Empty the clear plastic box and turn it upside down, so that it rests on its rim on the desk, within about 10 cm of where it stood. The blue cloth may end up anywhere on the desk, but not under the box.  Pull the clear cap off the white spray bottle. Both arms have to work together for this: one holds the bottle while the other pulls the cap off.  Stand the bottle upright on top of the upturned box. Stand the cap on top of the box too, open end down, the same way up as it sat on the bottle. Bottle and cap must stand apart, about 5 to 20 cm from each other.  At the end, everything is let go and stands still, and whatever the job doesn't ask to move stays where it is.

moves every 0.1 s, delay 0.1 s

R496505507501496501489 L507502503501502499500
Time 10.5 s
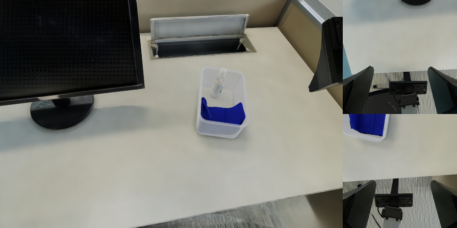C555 R582566315496588546599499512087 L405564294495587549599499512087

R493510514501493502489 L515504506503503499500
R487516523503487503473 L528507511506506498490
R482518531505482505479 L537504515510507497490
R480518534506480505488 L538498516514507497494
R479517536507480506491 L539495519516506497495
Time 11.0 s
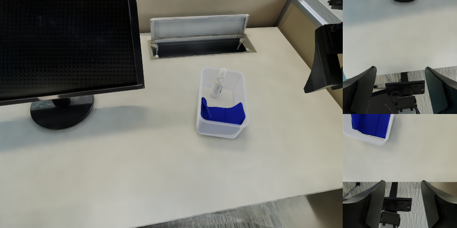C555 R580572320490589545598501520056 L414570296501588548600497504078

R478517537508479506492 L540496521517506496495
R477517536509478506495 L542498523516507496500
R477517536509478506500 L541498524517507495500
R476517536509478506500 L541496525517506495500
R476517537510478507500 L542495524518506495500
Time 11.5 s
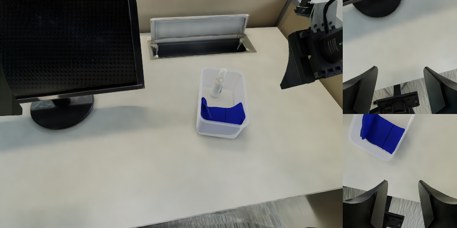C555 R574581332475586545591505540048 L430575301511582556599493491074

R481510526508483505500 L528490520516503496500
R481510526508483506500 L528489520516503496500
R479511527509482506500 L530489521517503495500
R476517531509480507500 L539493521517506495500
R481514523507484505500 L530491517515504495500
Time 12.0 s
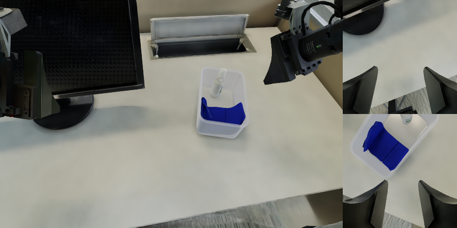C555 R568588342462581545582507557048 L444580307520575563598491481074

R480513523508484506500 L529488519516503494500
R479512525509483506500 L532488520517503494500
R476516529510480507500 L541491520518506494500
R480514522507484506500 L530487517515504494500
R480513522508484506500 L530486520516503493500
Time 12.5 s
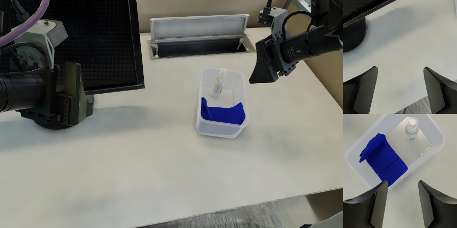C555 R563596351451577542571507570048 L457584310529568567595489470074

R479511524510483507500 L534488522517504493500
R476516528511481507500 L543495521517506493500
R479512522508484506500 L533493518514504494500
R482506518508486506500 L532493521514503494500
R484498516509488506500 L535493522515503493500
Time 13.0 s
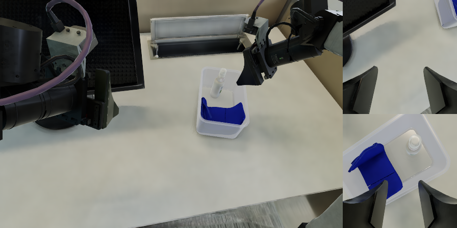C555 R558606358442572537560507580048 L469586314537559572592489462074

R484496519510488506500 L544497522516506492500
R486495516508490505500 L548499521516507492500
R488493512507492504500 L548497522518506491500
R490490507506494504500 L549493522519506491500
R491488506505495504500 L535487519516504492500
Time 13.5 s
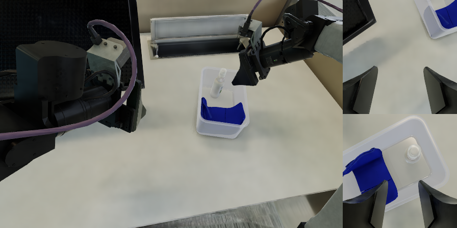C555 R556608361438569536554505584048 L485592318547549574587490452074

R491489505504496504500 L534486519517504491500
R491489505504496503500 L536487518518504491500
R493491504503497503500 L545493517518506491500
R495494503502497502500 L535493513515505494500
R498499501 L534490514516504493500
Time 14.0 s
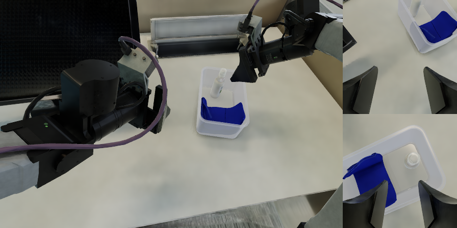C555 R554605363435566537551503586048 L499596323555537575583490444074

L536487515518505492500
R501503499 L544491515519506491500
R501502499 L534491512516505493500
R501502499 L532485511517504492500
L530477512517504490500
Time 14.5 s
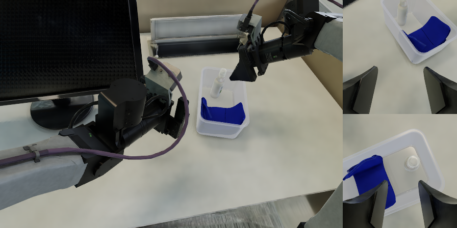C555 R554605363433565536549502587048 L511603326561527574578494438074

L532479511517504491500
L530481511515504492500
L527476510515504491500
L523471510514503491500
L521471508513503492500
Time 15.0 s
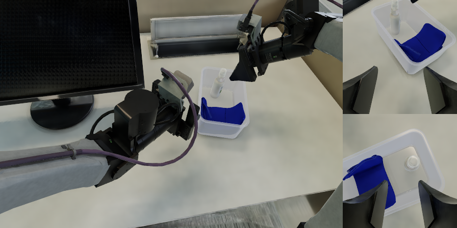C555 R554605363433565536549502587048 L518606328565519574575496434074

L520474507512503493500
L520476506511503493500
L519480506511503494500
L518480505510503494500
L516479505510503494500
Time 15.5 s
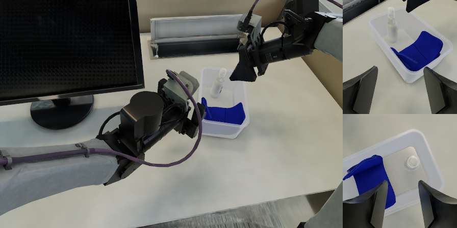C555 R554605363433565536549502587048 L522605329567512573574498433074

L513478504509502494500
L512477503508502495500
L511478502508502495500
L511479502507502495500
L510479503507502495500
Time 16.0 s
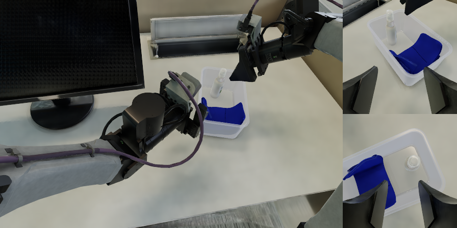C555 R554605363433565536549503587048 L524604330567510573574498432074

L508482502506501496500
L505489501504501498500
L503496500
hold
hold
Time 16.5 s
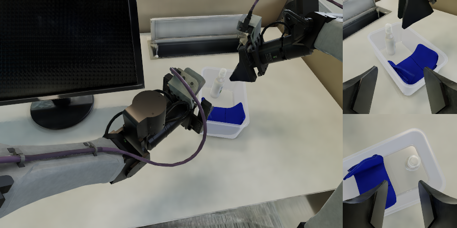C555 R554605363433565536549503587048 L526599331568503573573500432074

hold
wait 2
R501502505
R502505510
R498512517
R494518521
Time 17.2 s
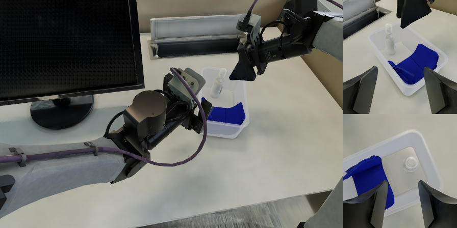C555 R554606365433565536549503587048 L526599331568503573573500432074

R487521520
R480520520
R479513517503501500500
R482507518505501500500
R491501515505502500500
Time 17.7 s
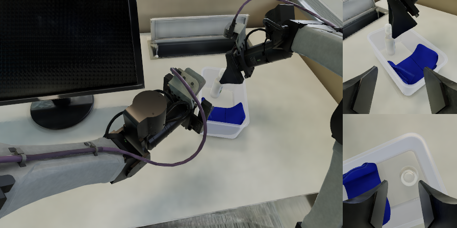C555 R549615369433567532548506587048 L526599331569503573573500431074

R497499513505503501500
R499498511504502501500
R499498509504502501500
R499499507503502500500
R499499507503501500500
